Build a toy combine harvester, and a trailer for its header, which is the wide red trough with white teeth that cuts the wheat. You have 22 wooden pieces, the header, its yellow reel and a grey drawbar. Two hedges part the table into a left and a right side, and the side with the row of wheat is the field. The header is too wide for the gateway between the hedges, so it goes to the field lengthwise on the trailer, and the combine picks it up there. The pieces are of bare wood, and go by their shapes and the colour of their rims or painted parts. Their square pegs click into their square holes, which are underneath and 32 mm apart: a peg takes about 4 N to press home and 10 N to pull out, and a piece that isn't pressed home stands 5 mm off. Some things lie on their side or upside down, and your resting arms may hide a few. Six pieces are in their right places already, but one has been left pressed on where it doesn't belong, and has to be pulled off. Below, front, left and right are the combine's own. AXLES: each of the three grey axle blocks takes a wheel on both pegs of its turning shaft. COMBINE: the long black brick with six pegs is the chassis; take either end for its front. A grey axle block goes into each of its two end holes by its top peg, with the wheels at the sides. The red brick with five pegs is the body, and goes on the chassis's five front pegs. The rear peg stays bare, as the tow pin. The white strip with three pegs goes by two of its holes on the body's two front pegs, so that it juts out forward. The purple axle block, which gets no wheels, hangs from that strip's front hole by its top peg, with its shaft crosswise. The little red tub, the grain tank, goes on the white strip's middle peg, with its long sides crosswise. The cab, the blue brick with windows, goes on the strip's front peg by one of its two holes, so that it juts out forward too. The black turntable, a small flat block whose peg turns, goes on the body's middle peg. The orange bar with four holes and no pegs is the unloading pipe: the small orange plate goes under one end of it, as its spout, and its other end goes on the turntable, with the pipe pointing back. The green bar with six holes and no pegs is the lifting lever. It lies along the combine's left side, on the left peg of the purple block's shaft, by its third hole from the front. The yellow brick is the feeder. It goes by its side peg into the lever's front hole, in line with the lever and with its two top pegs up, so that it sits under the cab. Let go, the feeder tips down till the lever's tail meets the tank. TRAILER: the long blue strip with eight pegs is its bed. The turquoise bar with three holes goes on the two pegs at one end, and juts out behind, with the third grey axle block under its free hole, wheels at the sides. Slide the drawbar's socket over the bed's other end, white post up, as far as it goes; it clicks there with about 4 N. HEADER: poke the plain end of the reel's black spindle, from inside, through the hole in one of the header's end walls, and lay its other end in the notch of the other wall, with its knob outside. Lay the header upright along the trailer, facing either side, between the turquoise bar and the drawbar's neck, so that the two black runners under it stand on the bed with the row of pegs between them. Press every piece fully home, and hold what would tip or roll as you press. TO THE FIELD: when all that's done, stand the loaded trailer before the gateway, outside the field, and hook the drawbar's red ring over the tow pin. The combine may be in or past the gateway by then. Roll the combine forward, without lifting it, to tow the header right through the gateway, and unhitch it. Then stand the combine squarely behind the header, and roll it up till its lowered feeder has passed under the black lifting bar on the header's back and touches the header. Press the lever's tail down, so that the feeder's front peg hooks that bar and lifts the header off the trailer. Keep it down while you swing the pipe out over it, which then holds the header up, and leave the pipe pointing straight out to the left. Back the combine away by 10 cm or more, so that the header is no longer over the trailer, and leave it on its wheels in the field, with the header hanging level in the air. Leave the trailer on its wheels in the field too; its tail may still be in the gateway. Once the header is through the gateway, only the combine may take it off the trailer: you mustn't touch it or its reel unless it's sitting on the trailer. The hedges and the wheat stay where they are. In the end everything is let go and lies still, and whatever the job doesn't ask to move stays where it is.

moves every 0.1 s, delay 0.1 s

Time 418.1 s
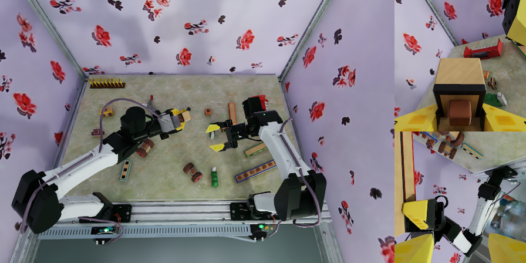C561 R511669338408538492526544414048 L486663358582522553537550422031

L466505521502488517490
L471501516502491514490
L466503517502490516490
L462508516500490518490
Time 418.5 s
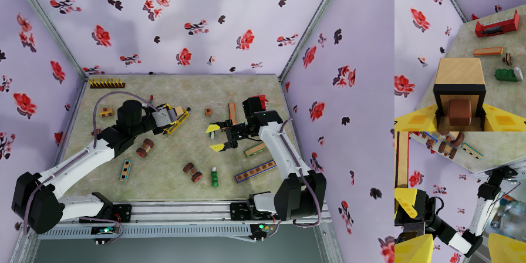C561 R511669338408538492526544414048 L477666365571535561538554425031

L468506513500492516490
L464508513499492517490
L461512512498492519490
L466511509498494517490
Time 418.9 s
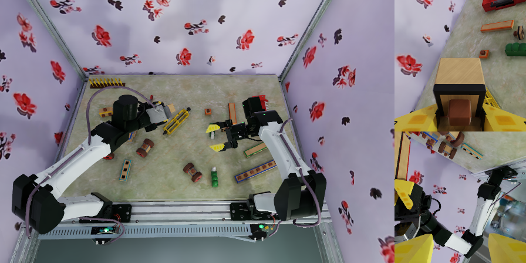C561 R511669338408538492526544414048 L468668368560546566536557426031

L463514508497493518490
L460518507495494520490
L465516506495495518490
L461518505494494519490
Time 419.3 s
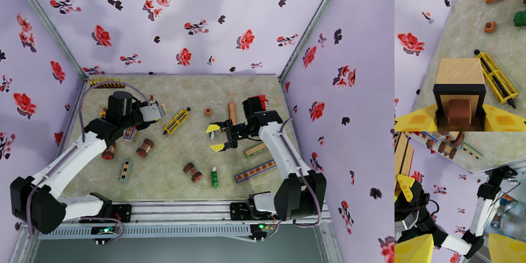C561 R511669338408538492526544414048 L459671371549556568534559427031

L458521502492495521490
L464519500492496518490
L460520498491496519490
L458521496489496520490
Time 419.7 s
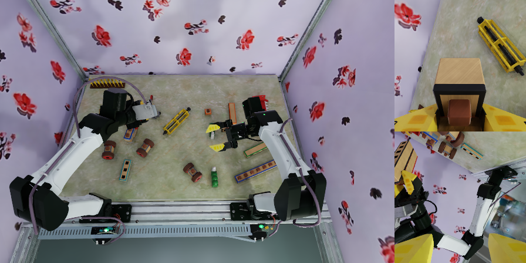C561 R511669338408538492526544414048 L447675372534567566529559425031

L463518495490497518490
L459519492488497519490
L456521488487498520490
L462519489488499518490
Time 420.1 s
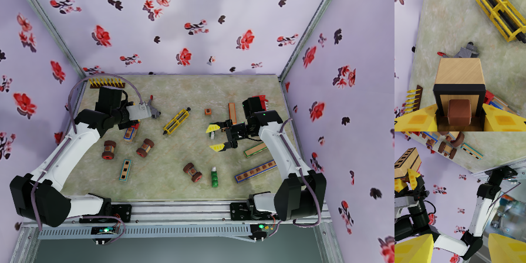C561 R511669338408538492526544414048 L438678371523575562524557422031

L459520486486499519490
L458520482484500519490
L462517483485500517490
L459519479483500517490
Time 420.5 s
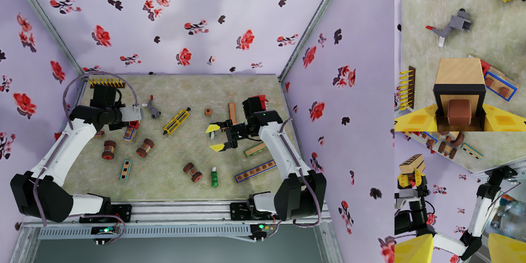C561 R511669338408538492526544414048 L425682369508584553519551416031

L458520476481501518490
L463518477482501516490
L461519473480501516490
L460519469478502516490
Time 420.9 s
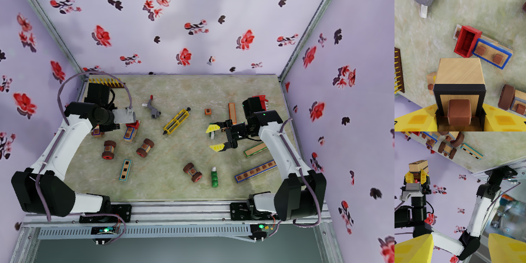C561 R511669338408538492526544414048 L417684366499590544515544412031

L465517471480502514490
L463518468478503514490
L462519465475504515490
L467517468478503513490
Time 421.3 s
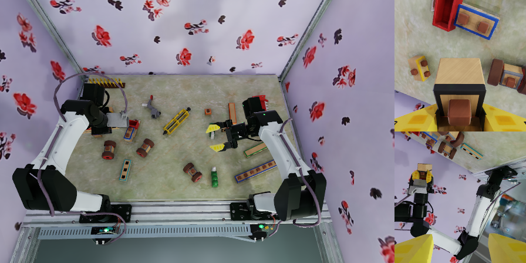C561 R511669338408538492526544414048 L408688361489594532511533406031

L468521466477503512490
L471522465477504510490
L471524464476504510490
L476523466477504508490
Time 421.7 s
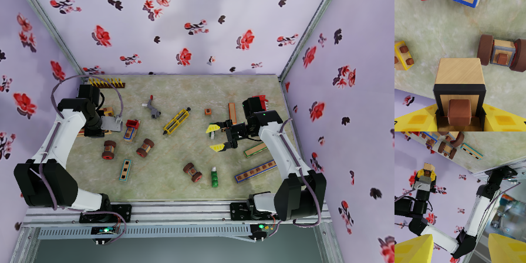C561 R511669338408538492526544414048 L400691358482596522508524403031

L482525467479504507490
L487527468481503505490
L489528469482502505490
L489526472483502504490
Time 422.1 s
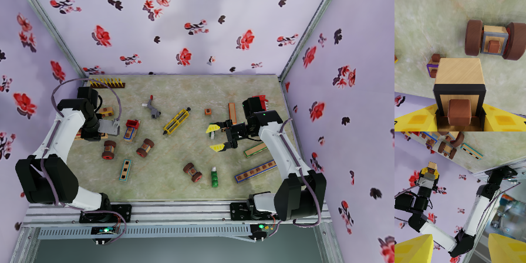C561 R511669338408538492526544414048 L396695355478597514506516401031

L489523474485502504490
L489521476486502504490
L490521477487502504490
L490521477487502504490
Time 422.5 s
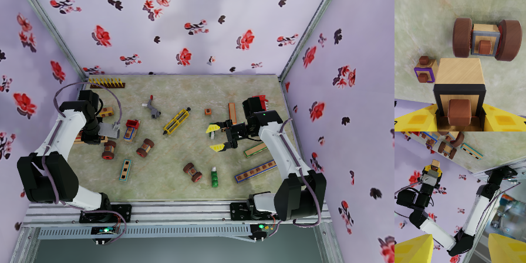C561 R511669338408538492526544414048 L395699353478597510505512401031

L491519477487501504490
L492516478487501504490
L492514478487501503490
L493513478488501503490
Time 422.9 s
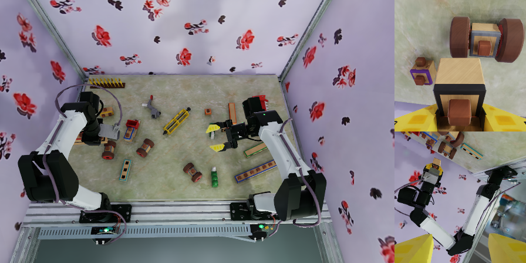C561 R511669338408538492526544414048 L394700353477597509505511401031

L493512478488501503490
L493512478488501503490
L493512477488501503490
L494512477488501503490
L493512477488501503490
L493512477487501503490
L494512477487501503490
L494512477488501503490
L493511477488501503490
L493511477488501503490
L500500500500500500490
hold
L500501498
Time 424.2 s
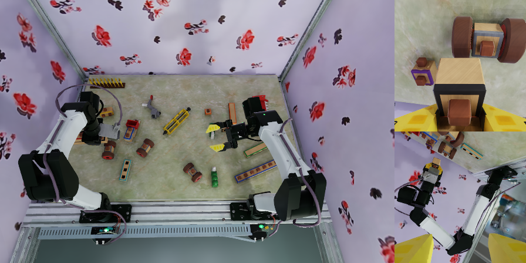C561 R511669338408538492526544414048 L394701354477597511505512401031

L500501493496500500490
L500502490495500500490
L500501491496500500490
L500501496498500500490
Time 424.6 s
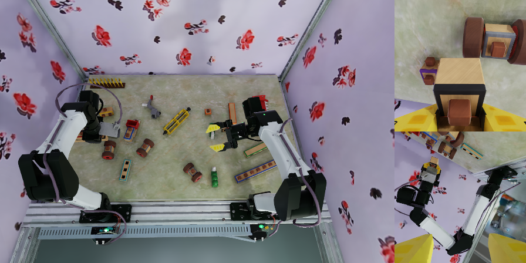C561 R511669338408538492526544414048 L394700356477596514505515401031

L500501498499500500490
L500501496
L500501493497500500490
L500502491496500500490
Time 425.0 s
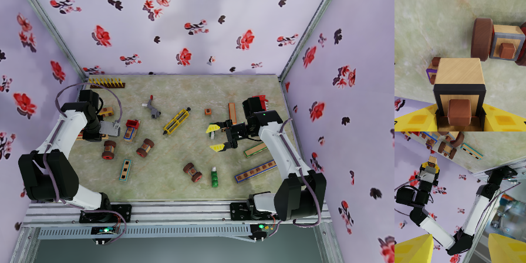C561 R511669338408538492526544414048 L394700358477596517505518402031

L500502490495500500490
L500502489495500501490
L500502489495500501490
L499502489495500501490
L498502489495499501490
L499502489495499501490
L499502489495500501490
L499502489495500501490
L498502489495500501490
L499502489495500501490
L499502489495500501490
L496506475488500503490
L492509462481501504490
L492509462481501504490
L491511455478502506490
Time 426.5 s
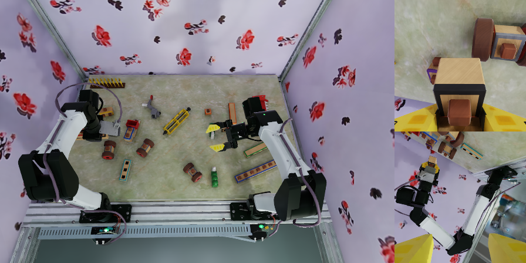C561 R511669338408538492526544414048 L394700358477596516505517402031

L489513453476502506490
L488514450475502507490
L489514451475502506490
L490514456477502505490
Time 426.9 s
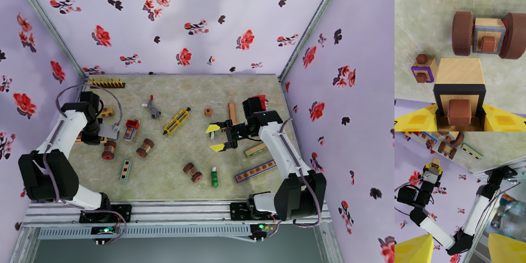C561 R511669338408538492526544414048 L393701353474596509504510401031

L492512462480502504490
L494511469484501502490
L496511474486501501490
L497510477488501501490
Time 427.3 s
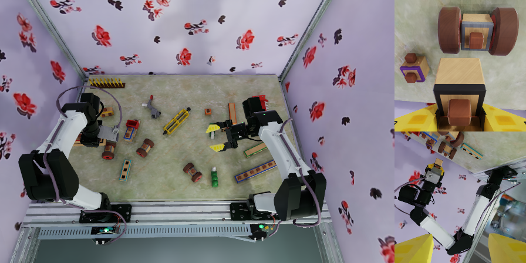C561 R511669338408538492526544414048 L392701351473596506504507400031

L498510480489501500490
L499510483491501500490
L500510485492501499490
L501510486493500499490
L500510484492500499490
L500510482491500499490
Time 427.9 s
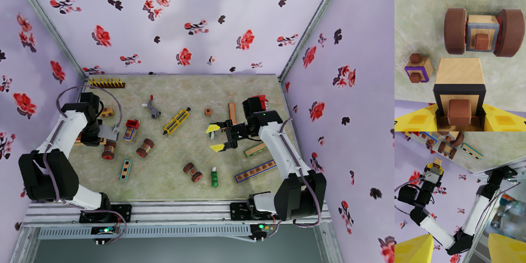C561 R511669338408538492526544414048 L392701353474596508504509400031

L499510481490501500490
L499510480490501500490
L499510480489501500490
L499510479489500500490
L499510479489500500490
L499510480490500500490
L499510480490501500490
L498510480489501500490
L499510479489500500490
L499510479489500500490
L498510480490500500490
L500500500500500500490
hold
L500501498
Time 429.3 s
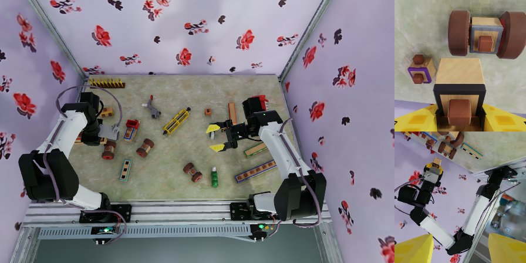C561 R511669338408538492526544414048 L393701354475596510504511401031

L500501493497500500490
L499501490495500500490
L500501491496500500490
L500501496498500500490
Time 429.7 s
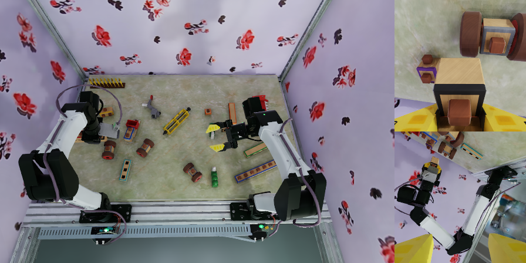C561 R511669338408538492526544414048 L393701356475596513504514401031

L500500498499500500490
L500500496
L499501493497500501490
L499501491496500501490
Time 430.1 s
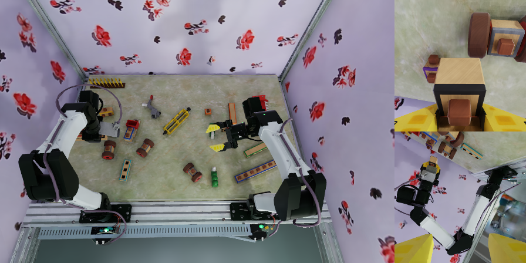C561 R511669338408538492526544414048 L393701358475596516503517402031

L499501490495500501490
L499502489495500501490
L499502489495500501490
L499502489495500501490
L499502489495500501490
L499502489494500501490
L499502489495500501490
L499501490495500501490
L499501490495500501490
L499501490495500501490
L499501490495499501490
L498502486493499501490
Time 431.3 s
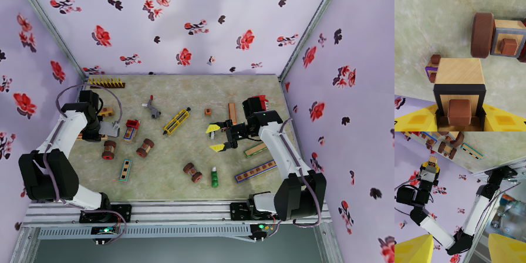C561 R511669338408538492526544414048 L393701358475595516503518402031

L497502484492499501490
L497502484492499501490
L498501487493499502490
L498501489495499502490
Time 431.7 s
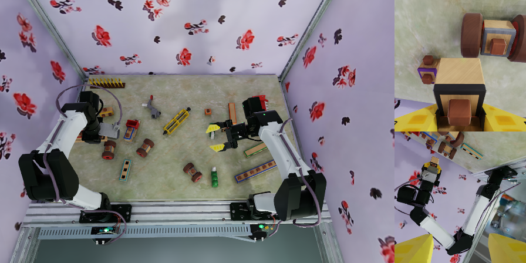C561 R511669338408538492526544414048 L393701355475596512504514401031

L498500494497500501490
L498500498499500501490
L498500501500500501490
L499500502
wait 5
L498501499
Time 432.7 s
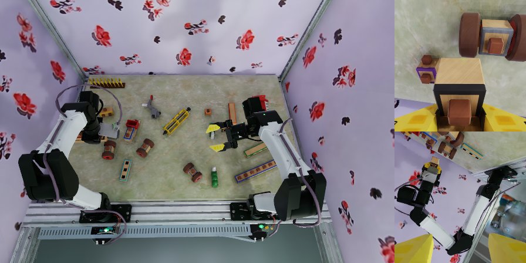C561 R511669338408538492526544414048 L393701355475596512504514401031

L498501499
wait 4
L502504495494500501490
L504506490489500501490
L506507485485500502490
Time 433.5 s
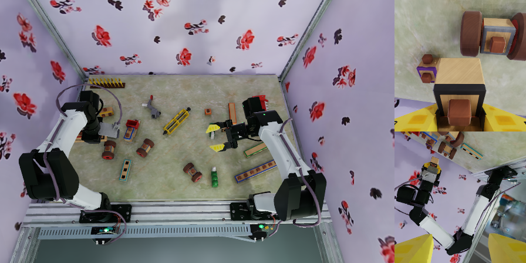C561 R511669338408538492526544414048 L393701356475596511504512401031

L507508479483500502490
L507507477484499501490
L505504478486499501490
L503505481489499501490
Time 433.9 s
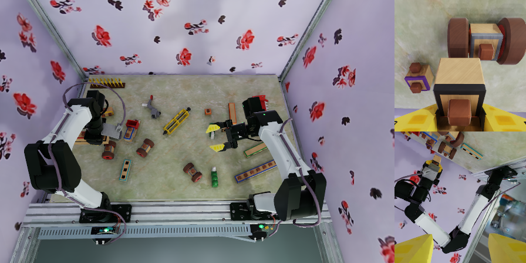C561 R511669338408538492526544414048 L394703354473596500503501400031

L503506484490499501490
L503506485492499501490
L502507486493499500490
L502507487494499500490
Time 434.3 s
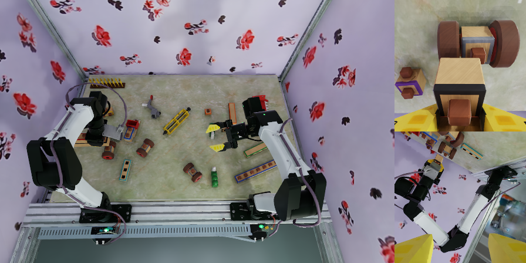C561 R511669338408538492526544414048 L395705353473596496503497400031

L501507487494499500490
L502507487494499500490
L502507487494499500490
L501506487494499500490
L501506487494499500490
L502506487494500500490
L502506487495500500490
L501505487495499500490
L502505487495500500490
L501505487495499500490
L501505487495499500490
L501506487495500500490
L502506487495500500490
L502507482492499500490
L502509477491499500490
L503510474489499501490
L503510474489499501490
L503509476490499500490
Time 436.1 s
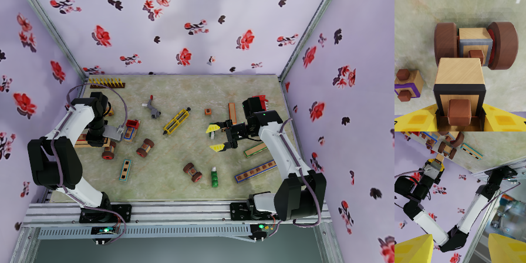C561 R511669338408539492526544414048 L395706352473596494504495400031

L502508477490499500490
L501507480492500500490
L501506483493500500490
L501505486494500500490
L500504489495500500490
L500503490496500500490
L500503490496500500490
L500503490496500500490
L500503490496500500490
L500503490496500500490
L501503490496500500490
L501503491496500500490
L500503491496500500490
L500503491496500500490
L500503491496500500490
L500503491496500500490
L500503491496500500490
L500503491496500500490
L501502493497500500490
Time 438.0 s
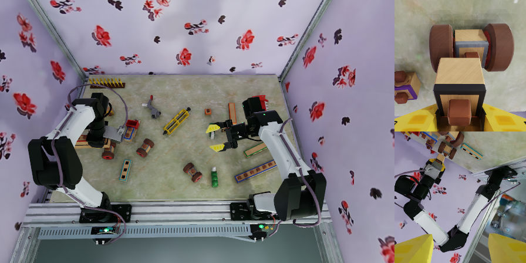C561 R511669338408539492526544414048 L395706351473596493504494400031

L500501496
L500500498
hold
hold
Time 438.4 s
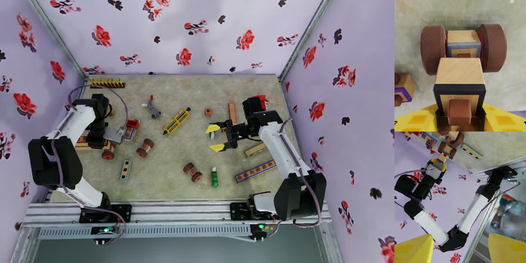C561 R511669338408539492526544414048 L395707350473596491504492400031

L501500499
L502500500500501500490
L502500500
L502500500
L502500500
L502500500
L502500500
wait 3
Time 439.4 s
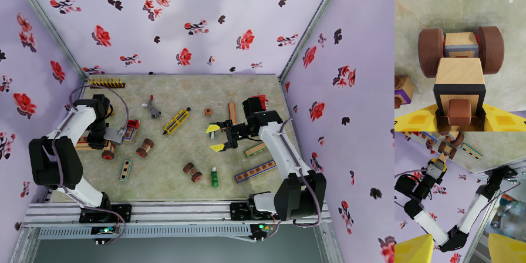C561 R511669338408539492526544414048 L396707350472596491503491400031

hold
L500500501
L500502500
L500503500
L500504501
L500503503
L500503504
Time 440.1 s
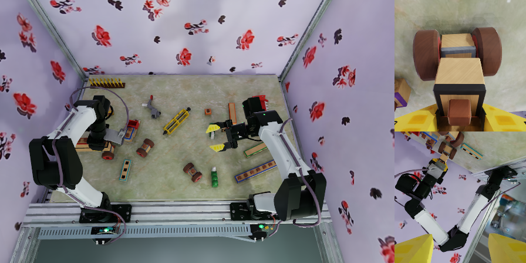C561 R511669338408539492526544414048 L396708348473596489503490401031

L501502503501500500490
L501502502
L500501501
L500501500
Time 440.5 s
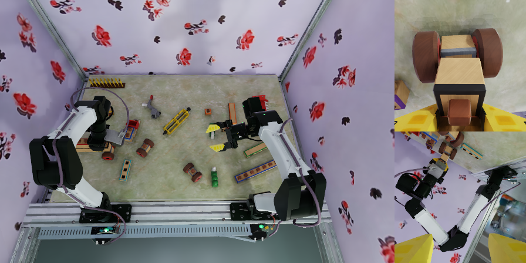C561 R511669338408539492526544414048 L396708348473595489503489401031

L500500500
hold
L500500500501500499490
L500500499
hold
L500500498
L500501498503499499490
L500502499506499499490
L500503499507499499490
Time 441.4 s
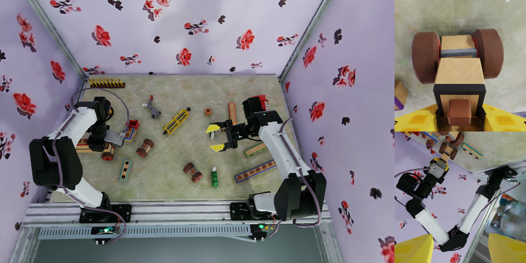C561 R511669338408539492526544414048 L396709348472595489503490401031

L501503501508499499490
L500502503508500499490
L500502504508500499490
L500501504506500499490
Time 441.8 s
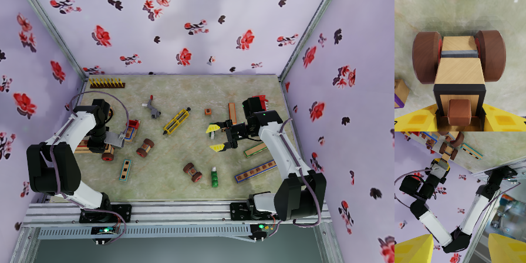C561 R511669338408539492526544414048 L396709347472596495503496400031

L500501505504499499490
L500501505
L500501505
L500501505
L500501505
L501501505
L501501505
L501501505
L501500505
L501501505
L501500505
L501500505
L501500505
L501500505
L502505501500500499490
L502509496497500499490
L503512493496500498490
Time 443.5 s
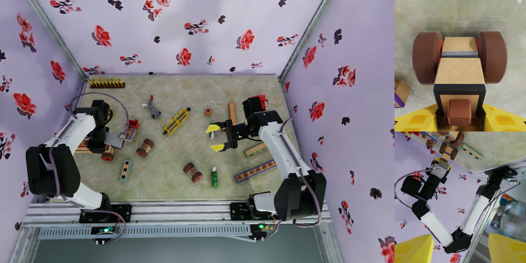C561 R511669338408539492526544414048 L396710347472596497503498400031

L503513492495500497490
L504515491494500497490
L505516490493500497490
L505516491493500497490
L504516491493500497490
L504516490493500497490
L504516490493500497490
L503511494495500498490
L501507497497500499490
L500503499499500500490
L499499501500500500490
L500496501
L500492501
L500493500
L500493500
L500493500
L500493500
L500493500
L500493500
L500493500
L500493500
L500494500
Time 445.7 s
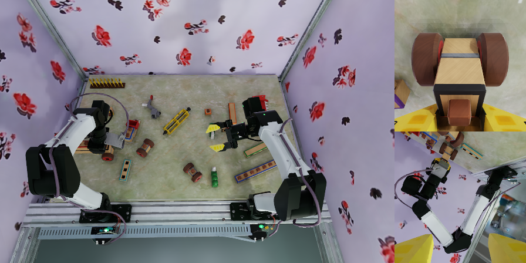C561 R511669338408539492526544414048 L396709347472596497503498400031

L500495500
L499497499
L499498499
hold
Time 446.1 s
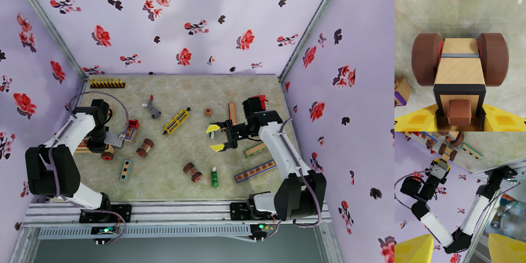C561 R511669338408539492526544414048 L396709347472596497503498400031

hold
hold
hold
hold
hold
